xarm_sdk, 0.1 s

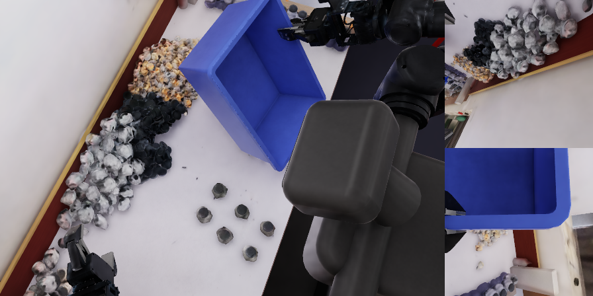R 260 -469 298, 83 -1 -56, -9 -99 -10, 13. L 472 184 303, 50 -72 -48, 49 -23 84, 105. Camera 166 212 1195, 13 -33 -93, -93 -37 0
right.set_servo_cartesian([260.3, -469.1, 297.8, -169.6, -55.0, -13.6])
right.set_gripper_position(104)
left.set_servo_cartesian([472.2, 183.9, 303.0, 119.9, 13.8, 42.3])
left.set_gripper_position(838)

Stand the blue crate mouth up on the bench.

right.set_servo_cartesian([286.4, -470.6, 296.2, -171.3, -45.0, -8.7])
right.set_gripper_position(0)
left.set_servo_cartesian([472.0, 183.8, 302.9, 119.9, 13.8, 42.3])
